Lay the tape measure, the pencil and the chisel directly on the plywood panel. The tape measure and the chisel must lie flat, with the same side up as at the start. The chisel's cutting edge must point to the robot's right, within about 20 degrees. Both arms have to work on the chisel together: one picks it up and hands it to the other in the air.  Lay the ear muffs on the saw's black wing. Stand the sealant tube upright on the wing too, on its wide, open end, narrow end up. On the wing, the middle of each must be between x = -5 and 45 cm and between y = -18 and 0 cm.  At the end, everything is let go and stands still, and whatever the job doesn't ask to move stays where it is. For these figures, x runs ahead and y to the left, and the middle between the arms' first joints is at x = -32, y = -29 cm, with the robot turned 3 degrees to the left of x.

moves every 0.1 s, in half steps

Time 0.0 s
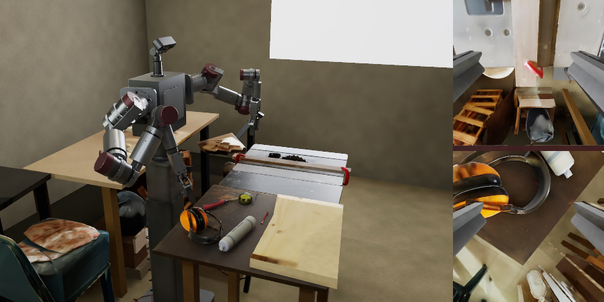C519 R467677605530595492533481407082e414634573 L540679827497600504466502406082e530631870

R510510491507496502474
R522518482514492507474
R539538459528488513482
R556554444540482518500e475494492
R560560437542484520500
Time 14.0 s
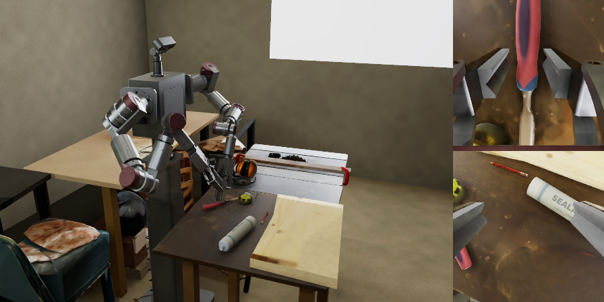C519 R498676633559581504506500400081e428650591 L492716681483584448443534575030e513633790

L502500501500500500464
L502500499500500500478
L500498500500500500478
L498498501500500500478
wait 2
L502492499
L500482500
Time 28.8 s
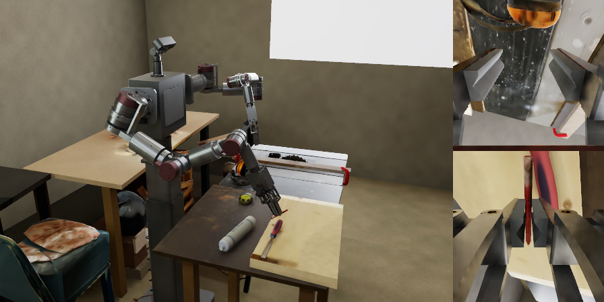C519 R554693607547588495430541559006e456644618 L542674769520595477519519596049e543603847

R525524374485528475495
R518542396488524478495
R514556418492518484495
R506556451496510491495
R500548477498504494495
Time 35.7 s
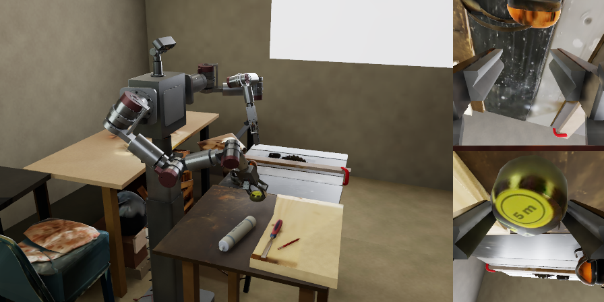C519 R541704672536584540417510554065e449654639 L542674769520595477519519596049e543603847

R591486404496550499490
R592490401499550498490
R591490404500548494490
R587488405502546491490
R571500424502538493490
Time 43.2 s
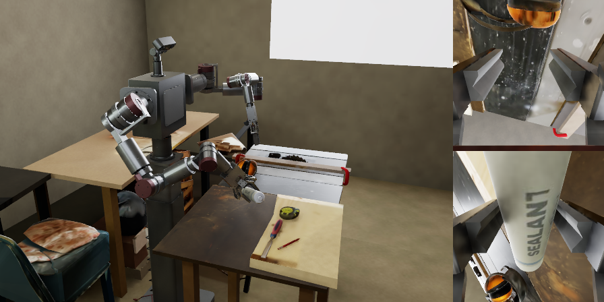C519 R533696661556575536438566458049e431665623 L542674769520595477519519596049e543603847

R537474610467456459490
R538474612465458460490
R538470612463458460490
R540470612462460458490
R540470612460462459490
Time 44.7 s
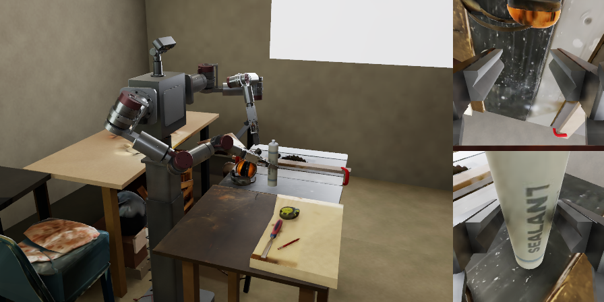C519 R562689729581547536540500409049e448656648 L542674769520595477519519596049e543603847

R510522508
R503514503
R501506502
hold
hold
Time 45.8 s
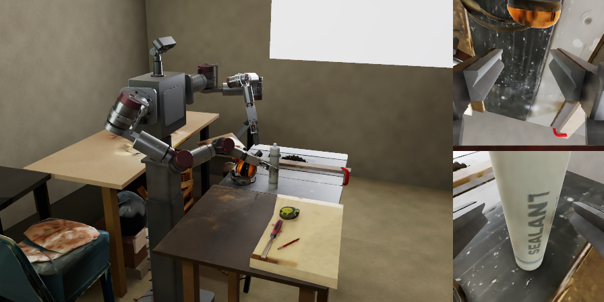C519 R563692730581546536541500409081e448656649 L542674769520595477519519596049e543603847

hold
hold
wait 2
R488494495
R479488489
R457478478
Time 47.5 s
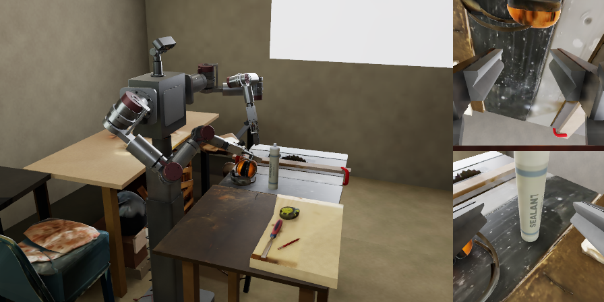C519 R541675721581546537541500409081e440663639 L542674769520595477519519596049e543603847

hold
hold
hold
hold
hold
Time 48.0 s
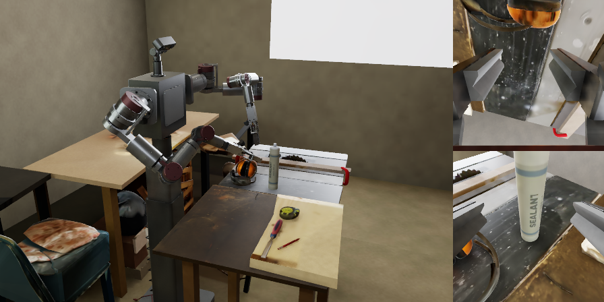C519 R541675721581546537541500409081e440663638 L542674769520595477519519596049e543603847

hold
hold
hold
hold
hold
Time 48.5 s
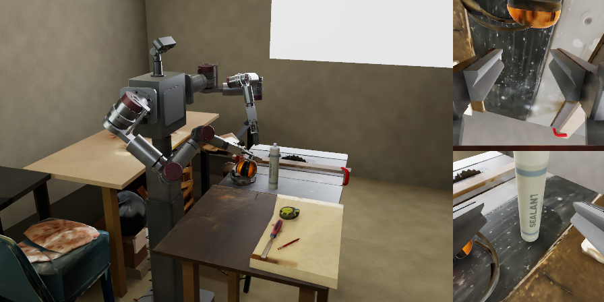C519 R541675721581546537541500409081e440663638 L542674769520595477519519596049e543603847

done
